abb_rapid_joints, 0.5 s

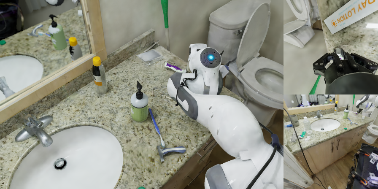R joints -57 68 -16 -54 18 155 -47, 845 367 38, 56 19 -81, -77 49 -41, 26. Camera 8 336 879, 60 18 -78, 30 -95 1
MoveAbsJ [-57.1,67.5,-15.7,-53.7,17.7,155.0,-46.8], vmax, fine, tool0;
g_MoveTo 25.7;

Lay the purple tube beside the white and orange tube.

MoveAbsJ [-57.0,70.9,-17.2,-50.7,18.2,157.5,-43.4], vmax, fine, tool0;
g_MoveTo 0.2;
